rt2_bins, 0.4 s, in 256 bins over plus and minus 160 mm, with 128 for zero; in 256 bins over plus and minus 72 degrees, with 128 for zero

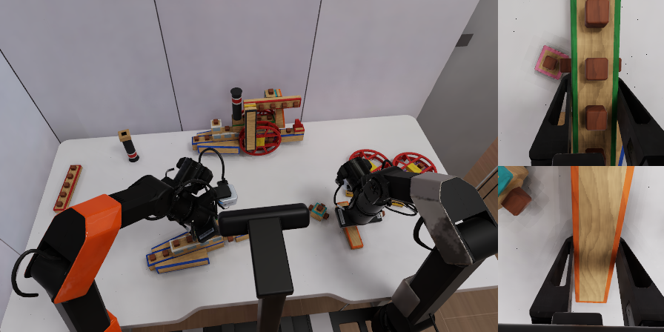R 240 -271 15, 17 3 -98, 6 -100 -2, 31. L 237 68 81, 11 -49 -86, -97 -23 1, 31. Camera -175 45 830, 62 -7 -78, -11 -99 0

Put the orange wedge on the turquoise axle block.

0 128 128 135 128 128 129 255 128 128 128 128 128 128 255
